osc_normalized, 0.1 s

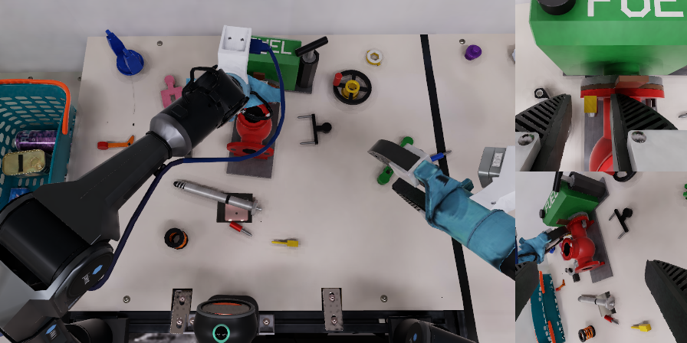R 260 -209 196, 68 45 -58, -30 -56 -77, 93. L 461 22 84, 55 -8 -83, -14 -99 1, 34. Camera 106 -15 709, 28 1 -96, 0 -100 -1

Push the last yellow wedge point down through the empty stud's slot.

[0.000, 0.000, 0.000, 0.000, 0.000, 0.000, -0.99, -0.002, -0.002, 0.016, -0.004, -0.007, -0.005, 0.26]
